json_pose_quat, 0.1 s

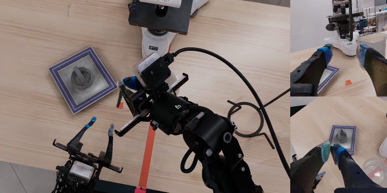R 281 64 279, 42 76 -49, 78 -58 -24, 5. L 216 109 152, 94 -24 25, -20 -96 -17, 36. Camera 130 -3 815, 24 4 -97, 17 -99 0
{"right": {"position": [0.281, 0.064, 0.279], "rotation": [0.316, -0.796, -0.330, -0.396], "gripper": 0.005}, "left": {"position": [0.216, 0.109, 0.152], "rotation": [0.031, 0.598, -0.129, 0.791], "gripper": 0.036}}

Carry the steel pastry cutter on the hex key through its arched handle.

{"right": {"position": [0.279, 0.067, 0.281], "rotation": [0.333, -0.793, -0.315, -0.401], "gripper": 0.000}, "left": {"position": [0.218, 0.106, 0.146], "rotation": [0.019, 0.595, -0.124, 0.794], "gripper": 0.035}}
